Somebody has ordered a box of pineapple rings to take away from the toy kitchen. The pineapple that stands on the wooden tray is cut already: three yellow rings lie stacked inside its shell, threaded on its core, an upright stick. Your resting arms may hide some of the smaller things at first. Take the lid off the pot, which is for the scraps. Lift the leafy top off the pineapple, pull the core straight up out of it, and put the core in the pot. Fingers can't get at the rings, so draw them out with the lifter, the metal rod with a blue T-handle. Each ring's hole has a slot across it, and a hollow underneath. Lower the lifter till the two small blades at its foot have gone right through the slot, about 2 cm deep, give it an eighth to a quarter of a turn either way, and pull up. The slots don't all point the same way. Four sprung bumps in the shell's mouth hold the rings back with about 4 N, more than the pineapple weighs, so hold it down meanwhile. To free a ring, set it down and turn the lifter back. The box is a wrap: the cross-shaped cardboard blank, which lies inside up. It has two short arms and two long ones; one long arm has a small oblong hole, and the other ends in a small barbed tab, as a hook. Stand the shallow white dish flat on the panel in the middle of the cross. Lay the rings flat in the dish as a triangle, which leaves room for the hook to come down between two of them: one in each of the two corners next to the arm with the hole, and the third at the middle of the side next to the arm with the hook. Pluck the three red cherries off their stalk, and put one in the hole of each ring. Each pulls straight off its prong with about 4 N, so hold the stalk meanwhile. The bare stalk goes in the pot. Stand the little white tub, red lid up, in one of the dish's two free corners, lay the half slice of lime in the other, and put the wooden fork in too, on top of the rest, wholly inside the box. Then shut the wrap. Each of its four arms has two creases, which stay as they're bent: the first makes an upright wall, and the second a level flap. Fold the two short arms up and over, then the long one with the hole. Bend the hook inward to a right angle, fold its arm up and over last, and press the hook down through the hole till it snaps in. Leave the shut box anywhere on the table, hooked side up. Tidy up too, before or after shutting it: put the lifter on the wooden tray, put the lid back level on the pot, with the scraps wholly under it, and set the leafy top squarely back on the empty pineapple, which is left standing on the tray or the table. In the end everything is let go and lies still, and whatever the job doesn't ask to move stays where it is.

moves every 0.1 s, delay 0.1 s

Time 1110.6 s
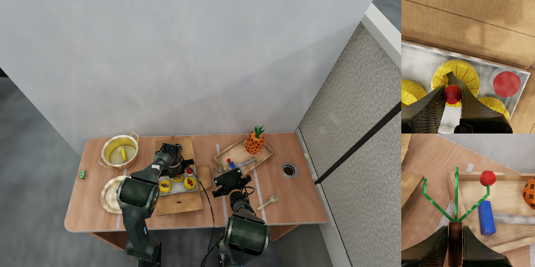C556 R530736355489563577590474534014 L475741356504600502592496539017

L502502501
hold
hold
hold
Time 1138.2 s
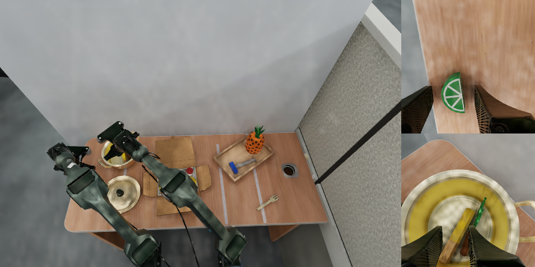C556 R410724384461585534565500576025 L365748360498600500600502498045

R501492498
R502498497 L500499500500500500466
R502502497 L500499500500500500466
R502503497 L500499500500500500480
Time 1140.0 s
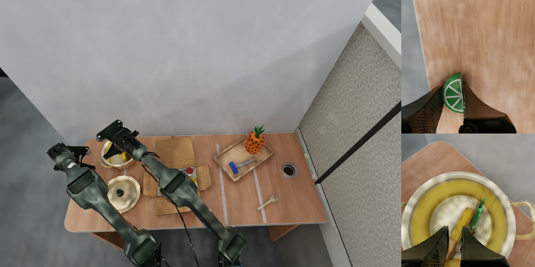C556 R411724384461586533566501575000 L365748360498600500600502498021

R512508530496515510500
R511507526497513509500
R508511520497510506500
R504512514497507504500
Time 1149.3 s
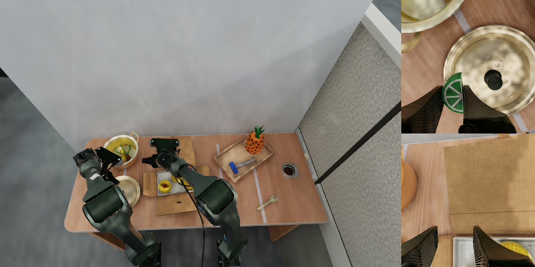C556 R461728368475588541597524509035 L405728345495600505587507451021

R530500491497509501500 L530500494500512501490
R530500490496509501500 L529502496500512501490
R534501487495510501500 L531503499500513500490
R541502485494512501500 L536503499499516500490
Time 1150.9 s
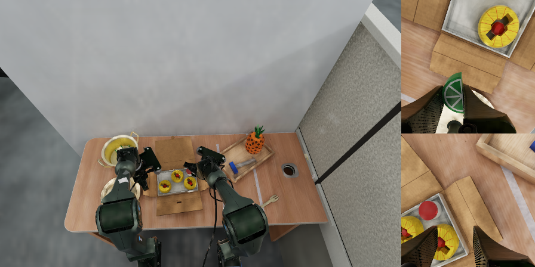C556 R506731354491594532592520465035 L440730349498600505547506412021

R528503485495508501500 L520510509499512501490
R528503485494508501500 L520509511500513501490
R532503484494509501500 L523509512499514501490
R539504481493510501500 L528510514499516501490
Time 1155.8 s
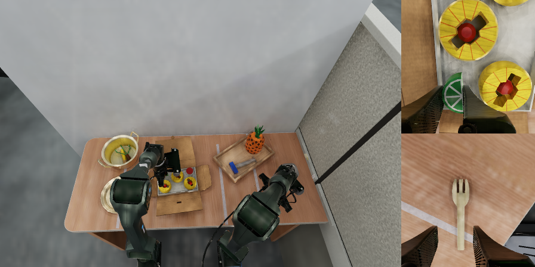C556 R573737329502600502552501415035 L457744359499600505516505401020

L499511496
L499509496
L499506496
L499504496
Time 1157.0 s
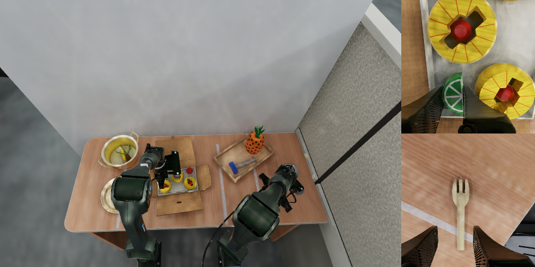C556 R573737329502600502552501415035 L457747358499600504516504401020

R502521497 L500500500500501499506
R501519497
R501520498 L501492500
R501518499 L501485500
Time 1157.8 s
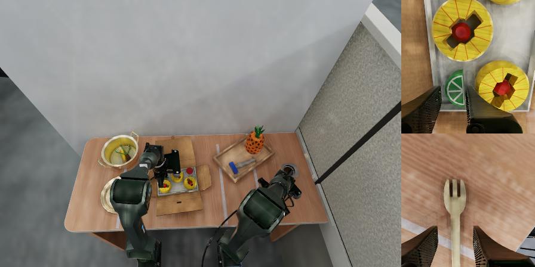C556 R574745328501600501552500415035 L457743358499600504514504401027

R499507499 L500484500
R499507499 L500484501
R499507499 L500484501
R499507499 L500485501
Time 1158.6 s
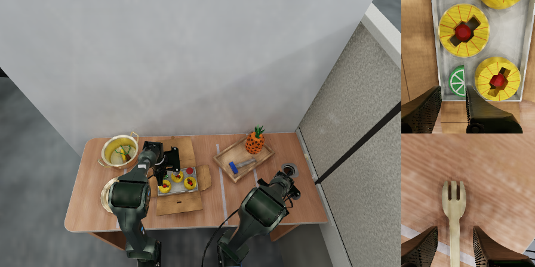C556 R574748328502600502552500415035 L457738358499600504514504401027

R499502499 L500493500
R499502499499500499471 L500494501
R499502499499500499471 L500497501
R499501500500500500485
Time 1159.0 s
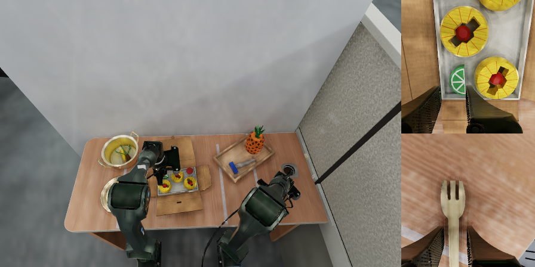C556 R574748328502600501553500415019 L458737358499600504514504401027

R499501500500500500491
R499501500500500500491
R499501501500500500491
hold
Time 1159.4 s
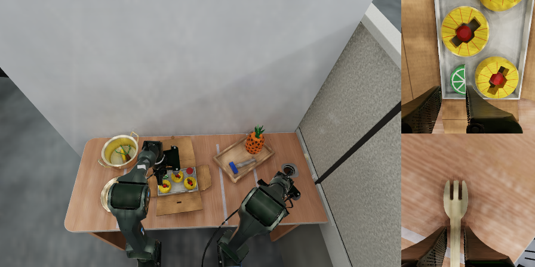C556 R574748328502600501552500415016 L457737358499600504514504401027

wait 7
R499487500 L496499498500495500523
R499473500 L493499496501491500523
R494461501500497500490 L488499493502485499513
R490452503500493500490 L485500491503480498500
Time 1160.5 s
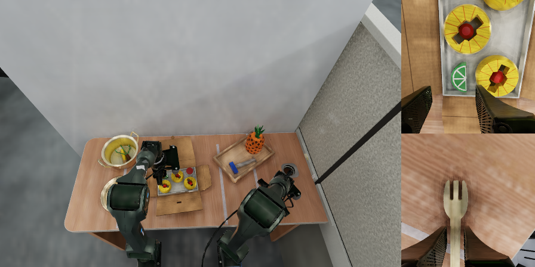C556 R574745328503600501553499415016 L456736358499600505519505402048

R491463504500493500490 L488502493503484498500
R484476505500487500490 L488501494504482497500
R476487507500482500490 L486501493505479497500
R471491509501477500490 L483500492506476497500
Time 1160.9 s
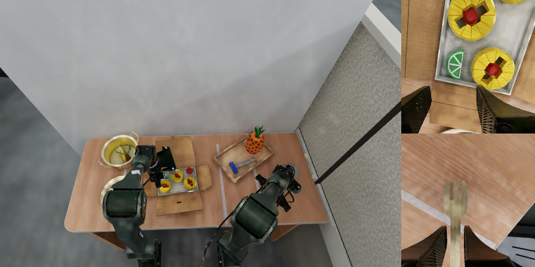C556 R570736329503600501561499421016 L452736354500600507537507407049

R468494507500475500490 L482500492506474497500
R468495507500475500490 L482500492506474496500
R467495508500475500490 L482500492506474496500
R468496507500475500490 L482500492506474496500
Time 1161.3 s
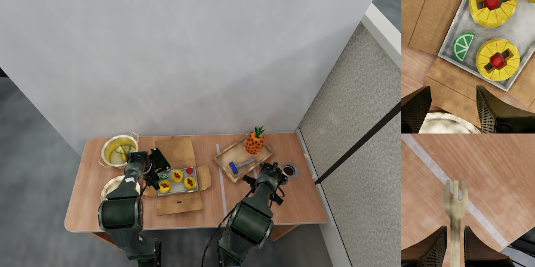C556 R558735332503600501583499444016 L446735350500599514564510424049

R468496507500475500490 L482500492506474497500
R469495507501475500490 L482500492506474497500
R469495508501475500490 L482500492506474497500
R469495509501475500490 L481500492506474497500
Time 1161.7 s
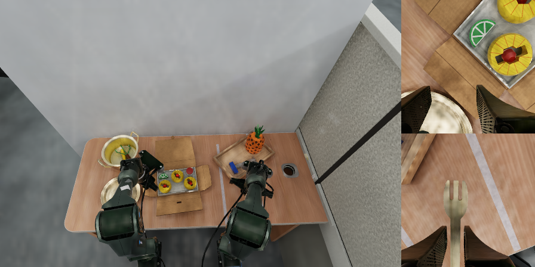C556 R549736334502600501594498466016 L441734347499598518581512443049

R468495509501475500490 L480500492507474496500
R468495509501475500490 L480499492507475496500
R468496509501475500490 L481499492507475497500
R468496509501475500490 L481499492506474497500
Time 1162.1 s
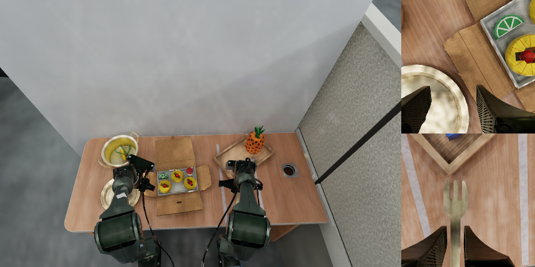C556 R537735337502600502600498498016 L434734343496597524595511471049

R468496509501475500490 L481499492506474497500
R468496510501475500490 L480499491506474497500
R468496511501475500490 L479499491506475498500
R469496513502475500490 L479500491506475498500
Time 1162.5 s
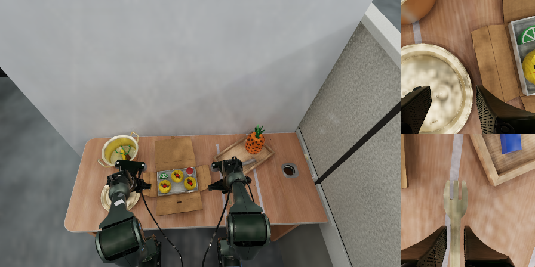C556 R527736338502600501596498527016 L429733340492596528600509501049

R469496513502475500490 L479499491506475498500
R468496513502475500490 L479499491506475498500
R468495513501475500490 L479499491506475498500
R468495513501474500490 L479499491506475498500
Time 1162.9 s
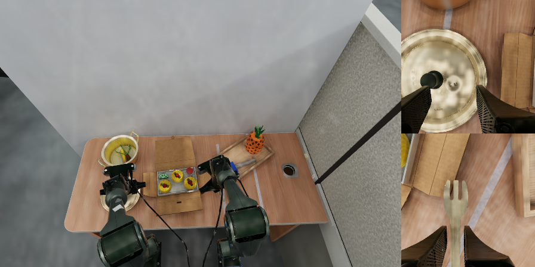C556 R516736341501600502585498553016 L423732337486595530596505529049

R468495513501474500490 L480499491506476498500
R467496512501474500490 L482499493506479498500
R467496511501475501490 L485500495505483499500
R467496511500475501490 L491500497503490500500
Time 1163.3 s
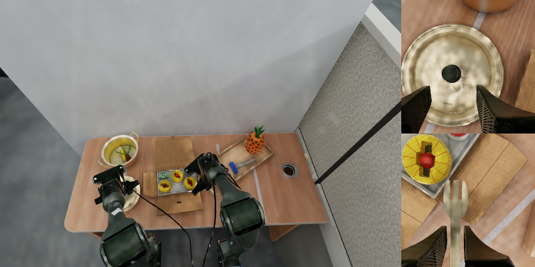C556 R506736344501600503566497575016 L418732334482593530586500551049

R467495511500475501490 L495500499502495501500
R466495511500475500490 L497501500
R466495509500475500490 L497501500
R467496508500475500490 L498501501
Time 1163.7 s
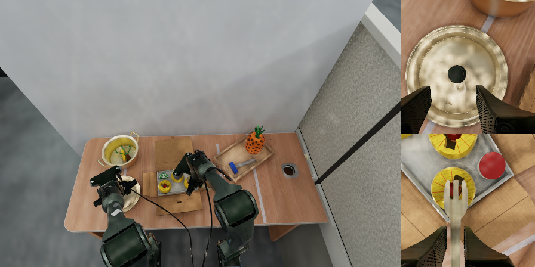C556 R497736347500600504545496589016 L417732333481593530584500555049

R467496508500475500490 L498501501
R467495508499475500490
R469495507499477500490
R478495504499483500490
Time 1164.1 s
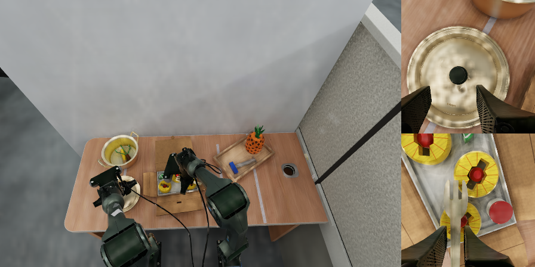C556 R485736350499600505514495599016 L417732334479593531583500555049

R481495502499486501490
R483495502498488501490
R483495502498488501490
R485495502498490500490
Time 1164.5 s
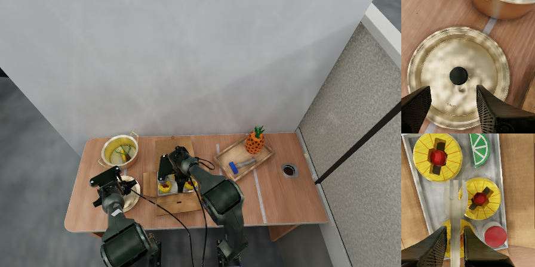C556 R480736351499600504499496600016 L417732334479593531583500555049

R488495500499492500490
R489495500499494501490
R490495500499494501490
R489495501499493501490
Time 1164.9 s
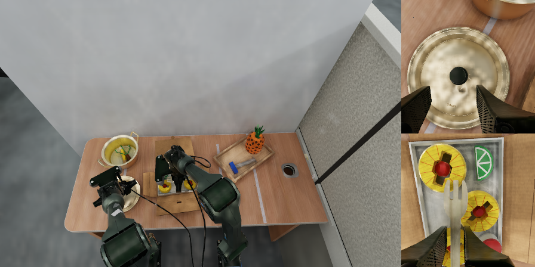C556 R477736352499600504491496600016 L417732334479593531583500555049

R489495501499493500490
R492495500499495500490
R495495499
R497495499
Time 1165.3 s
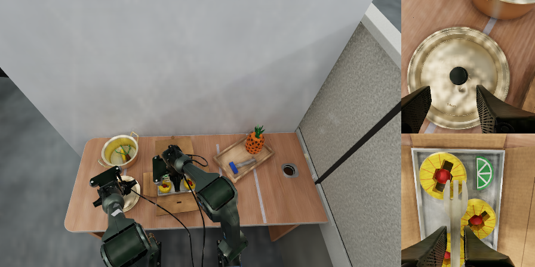C556 R474737352499600504486496599016 L417732334479593531583500555049

R497495499
R497495499
R498496499
R499497499
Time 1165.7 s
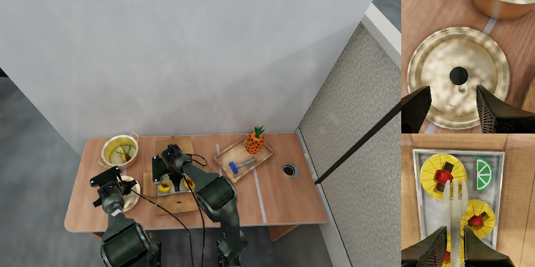C556 R474736352499600504485496599016 L417732334479593531583500555049

R499498499
hold
hold
hold
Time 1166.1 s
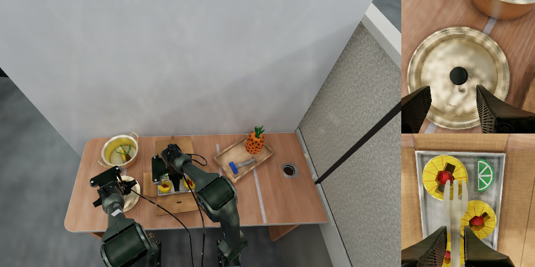C556 R474736352499600503485497599016 L417732334479593531583500555049

R499504499
R498508499500499501490
R498508499
R499511498
R500512499
R500513499
R500514499
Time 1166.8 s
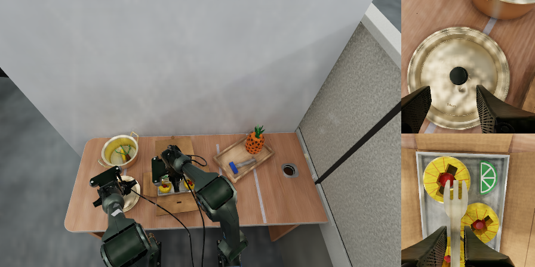C556 R473738351498600502484498599016 L417732334479593531583500555049

R500514499
R500513500
R500510500
R500506500
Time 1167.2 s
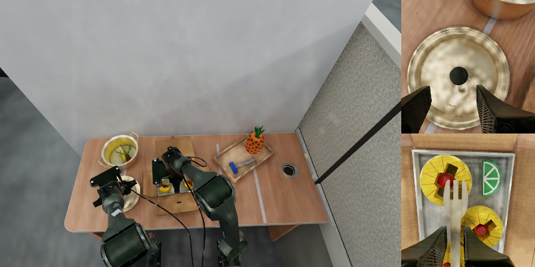C556 R473741351498600502484498599016 L417732334479593531583500555049

R500505499
R501505499
R501504499
R500503500
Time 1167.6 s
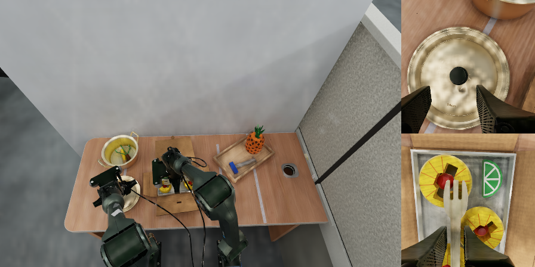C556 R473741351498600502484497599016 L417732334479593531583500555049

R500502500
hold
hold
R500501500500500500514 L498509505
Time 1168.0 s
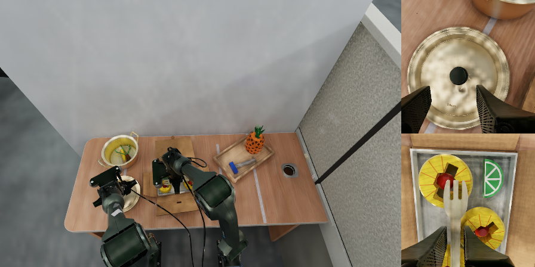C556 R473742351498600502484497599016 L417732334479593531583500555049

R500501500500500500510 L495518511500501500500
R500501500500500500506 L494524513
L494524513
R500491500 L495519510
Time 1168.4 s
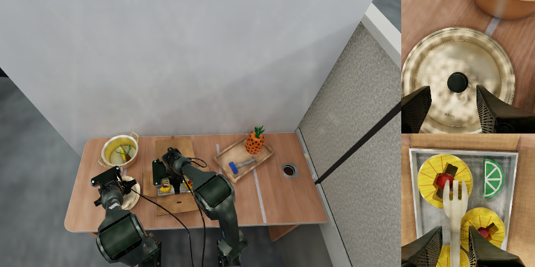C556 R473742351498600502484497599026 L415739337479593531583500556049

R500485500 L497514507
R501481500 L498510505
R500482500 L499507503
R500482500 L500504502
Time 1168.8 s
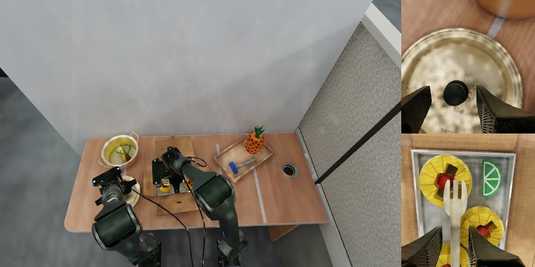C556 R473740351498600502484498599026 L414742338479593531583500555049

R500482501 L500502501
R500482501
R500482501
R500483500
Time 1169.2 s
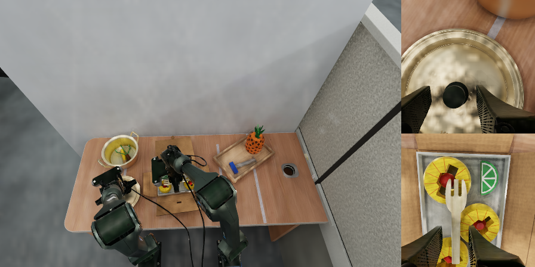C556 R473737351499600502484498599026 L413743338479593531583500555049

R500483500
R500485501
R500487501
R500490501
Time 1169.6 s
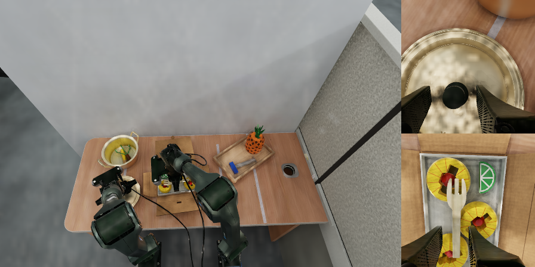C556 R473734351499600502484498599026 L413743338479593531583500555049

R499491500 L501500500500500500460
R499491500 L500500500500500500460
R500491501 L500500500500500500472
R500493501 L500500500500500500486
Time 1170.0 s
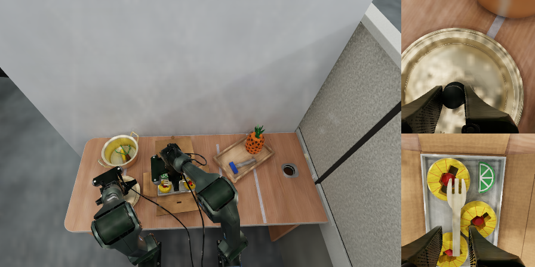C556 R473734351498600502484498599026 L414743338479593531584500555023

R500496500 L500500500500500500486
L500500500500500500486
hold
hold
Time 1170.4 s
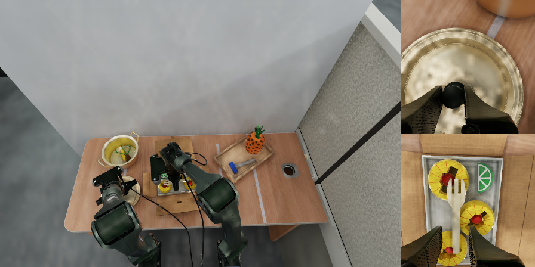C556 R473732351498600503484497599026 L414743338479593531584500555023

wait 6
R511501501500502502474 L500488500
R522502502500503504474 L500475500
R534505504499504505489 L500464500
R541507506499505507500 L499457501
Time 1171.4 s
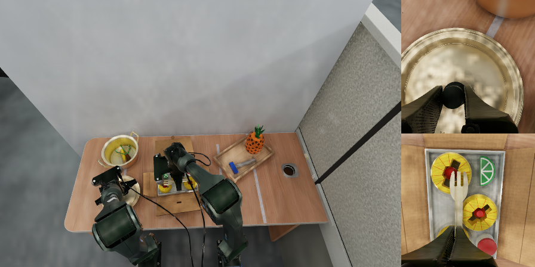C556 R479732351495600501486498599000 L414738338480593530584500555023

R540507506500506507500 L499458501
R540507505500506508500 L500458501
R541506506500506508500 L500458501
R542506506500506508500 L501458501
